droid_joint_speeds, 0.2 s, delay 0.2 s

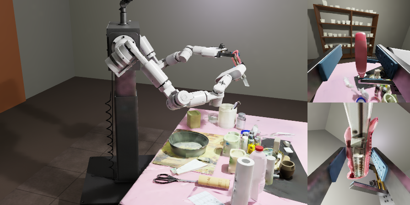R joints -49 77 55 -61 136 35 47, 661 -76 405, 55 82 17, -65 55 -52, 44. L joints -123 -104 141 -85 17 29 -35, 648 -41 464, 75 -66 2, -66 -75 6, 58. Torso joints 154. Base. Camera 36 -2029 905, 6 94 -34, 100 -7 0

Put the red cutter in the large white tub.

[0.00, 0.00, 0.00, 0.00, 0.00, 0.00, 0.00, 1.00, 0.00, 0.00, 0.02, 0.00, -0.02, 0.00, 0.00, 1.00, 0.000, 0.000, 0.000, 0.00]
